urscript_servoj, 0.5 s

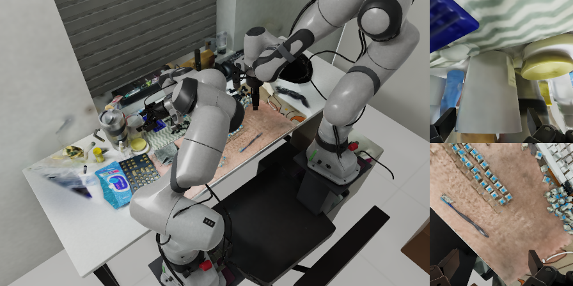R joints 17 -15 -1 -160 -5 142 -32, 343 -272 183, -4 -7 -100, 77 -64 1, 88. L joints -63 59 35 -93 39 129 54, 646 156 84, 45 73 -51, -84 55 4, 88. Camera -364 530 1176, 49 -40 -77, -63 -78 0
servoj([0.2976, -0.2594, -0.0234, -2.8009, -0.0905, 2.4762, -0.5504]) # right
rq_move(0) # right
servoj([-1.0992, 1.0348, 0.6092, -1.6218, 0.6759, 2.2429, 0.9387]) # left
rq_move(0) # left

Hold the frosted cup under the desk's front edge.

servoj([0.3594, -0.1072, -0.0240, -2.8098, -0.1162, 2.5844, -0.8949]) # right
servoj([-1.0700, 1.0570, 0.6128, -1.6197, 0.6780, 2.3083, 0.9078]) # left
